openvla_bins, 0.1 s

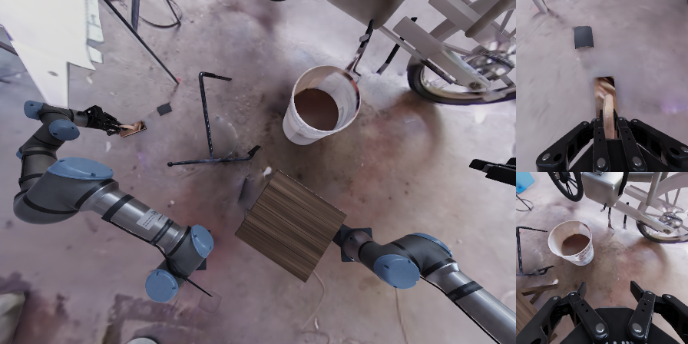R 555 -24 345, -3 -42 91, 100 -3 1, 88. L -821 -274 882, 30 -6 95, 32 95 -4, 21. Camera 941, 2 -4 -100

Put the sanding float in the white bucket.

128 128 128 128 128 128 255 131 130 117 128 128 128 0
